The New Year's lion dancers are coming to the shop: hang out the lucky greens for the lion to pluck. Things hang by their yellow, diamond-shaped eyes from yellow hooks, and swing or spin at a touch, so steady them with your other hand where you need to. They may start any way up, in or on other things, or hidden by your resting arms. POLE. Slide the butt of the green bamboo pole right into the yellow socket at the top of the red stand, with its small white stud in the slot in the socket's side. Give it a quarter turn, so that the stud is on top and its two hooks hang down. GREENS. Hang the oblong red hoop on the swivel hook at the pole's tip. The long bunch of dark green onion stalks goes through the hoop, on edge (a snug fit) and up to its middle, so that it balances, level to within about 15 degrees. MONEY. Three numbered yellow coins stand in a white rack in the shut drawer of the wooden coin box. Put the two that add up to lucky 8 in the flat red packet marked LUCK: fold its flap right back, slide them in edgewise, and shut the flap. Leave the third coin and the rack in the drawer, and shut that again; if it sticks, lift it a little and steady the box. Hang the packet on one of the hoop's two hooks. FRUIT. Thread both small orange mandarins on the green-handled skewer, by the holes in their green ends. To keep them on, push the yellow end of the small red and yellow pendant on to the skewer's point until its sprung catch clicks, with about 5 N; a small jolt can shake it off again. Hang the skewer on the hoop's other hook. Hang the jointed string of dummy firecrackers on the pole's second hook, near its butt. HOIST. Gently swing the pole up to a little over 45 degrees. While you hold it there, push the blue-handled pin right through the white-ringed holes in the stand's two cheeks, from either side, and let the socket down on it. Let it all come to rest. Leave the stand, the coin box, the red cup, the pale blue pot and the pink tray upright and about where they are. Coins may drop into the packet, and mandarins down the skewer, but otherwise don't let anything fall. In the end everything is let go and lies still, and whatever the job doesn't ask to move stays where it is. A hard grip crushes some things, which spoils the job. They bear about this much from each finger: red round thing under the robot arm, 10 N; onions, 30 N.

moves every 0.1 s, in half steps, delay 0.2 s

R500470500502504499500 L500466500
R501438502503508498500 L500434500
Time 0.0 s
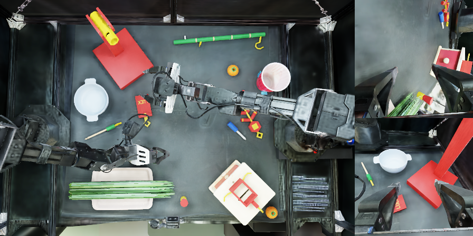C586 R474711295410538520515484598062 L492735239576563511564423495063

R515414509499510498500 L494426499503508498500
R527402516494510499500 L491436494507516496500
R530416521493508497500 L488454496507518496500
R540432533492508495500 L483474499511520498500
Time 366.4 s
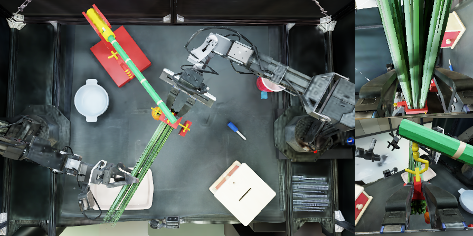C586 R497675263453528416413499549011 L478687225597501476500600503050

L530498554
L533498552
L535500554
L535498554
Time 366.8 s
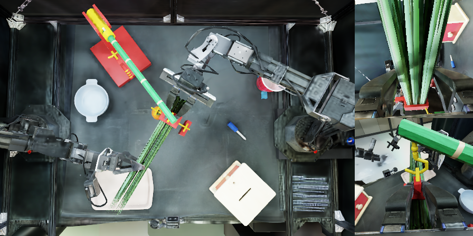C586 R497675263453528417413499549011 L482687233597501476499600503050

L532498553
L533498555
L533496555503498501490
L532498553
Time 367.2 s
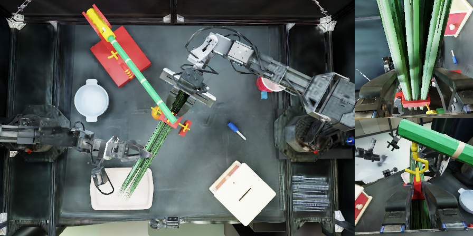C586 R497675263452528417413499549011 L487687242597502476499600503050

L529496548
L524496542
L517494530
L514496526
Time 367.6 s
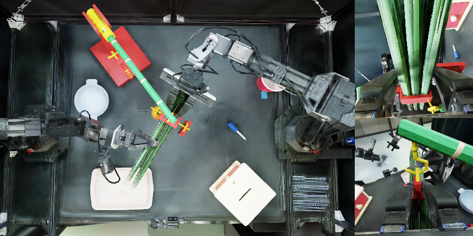C586 R497675263452528417413499549011 L491687249597503476498600505050

L515496524
L515496524
L515494524
L513496525
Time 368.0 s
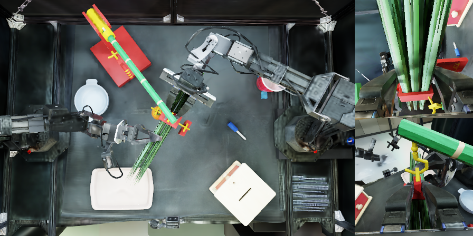C586 R497675263453528417413499549011 L493687252597503476498600505050

L513496525
L511494521
L510494515
L508496512
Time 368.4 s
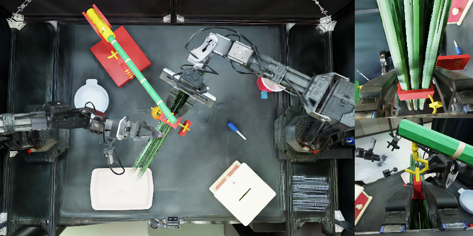C586 R497675263453528417413499549011 L494687254597503476498600505050

L508494512
L506496510
L506494510
L505496508
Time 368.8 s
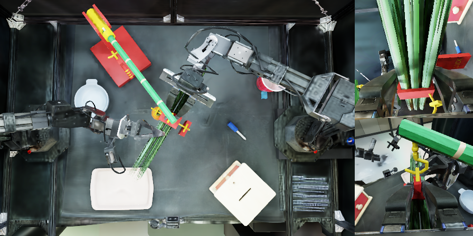C586 R497675263453528416413499549011 L494687254597503476498600505050

L502498506
L502498503
hold
hold
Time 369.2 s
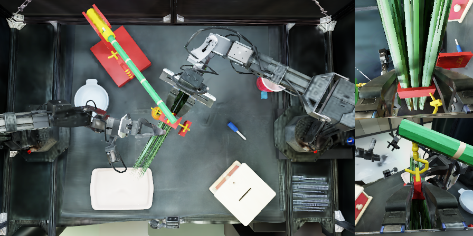C586 R497675263453528416413499549011 L495686255597503477498600504050

hold
hold
L499498498502500499514
L499498498502500499514
L499500498500500500509
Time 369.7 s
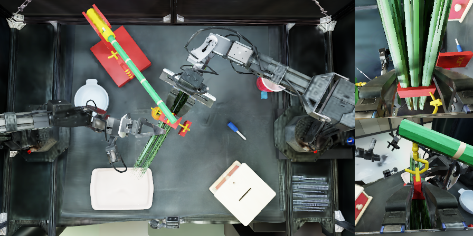C586 R497675263453528416413499549011 L495686256597502477499600504053

L499504498
L499504498
hold
hold
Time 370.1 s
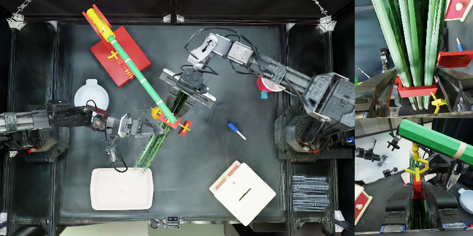C586 R497675263453528416413499549011 L495686256597502477499600504062

L499504498
L499504498
L476504503
L453502509
L440500514
L444500512
L453502509
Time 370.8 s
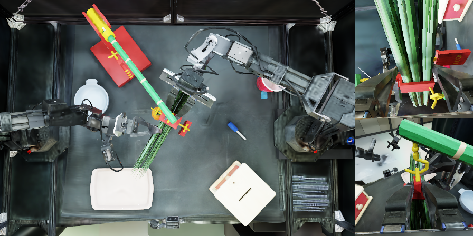C586 R497675263453528416413499549011 L490686257597502477499600504062

L469504503
L475508502
L475508502
L476508503
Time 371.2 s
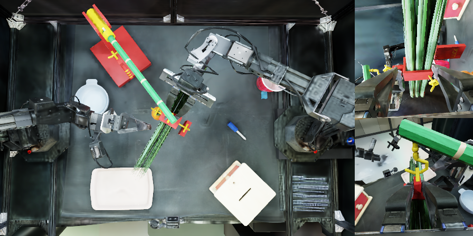C586 R497675263453528416413499549011 L484685258597501477500600505062

L479508504
L481510503
L481510503
L479510501
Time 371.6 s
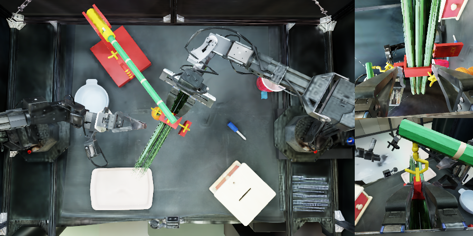C586 R497675263453528416413499549011 L480684259597501477500600505062

L486510500
L492510498
L496510498
L497510499
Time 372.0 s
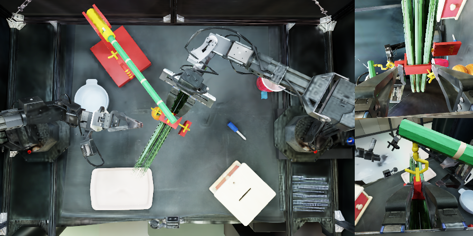C586 R497675263453528416413499549011 L478684260597501477500600505062

L497510499
L497510499
L497510499
L497508499
hold
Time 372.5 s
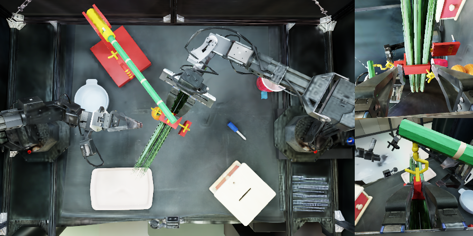C586 R497675263453528416413499549011 L478685260597502477500600505062

hold
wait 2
R501502497 L494486520495492496491
R502502496499500498490 L489468543490480492491
R502504496498500497490 L484452560488472489482
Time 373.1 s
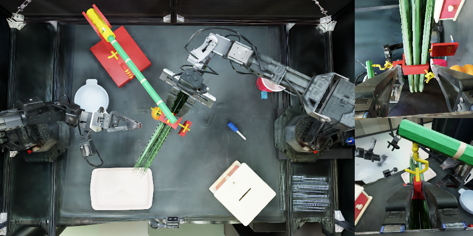C586 R497675263453528416413499549011 L477685260598502478499600503059

R503504493495500496490 L480446565485468488482
R503504493 L485464547490478492485
R503504493 L486464545490478492493
R505506492497500495490 L483458556487472491500
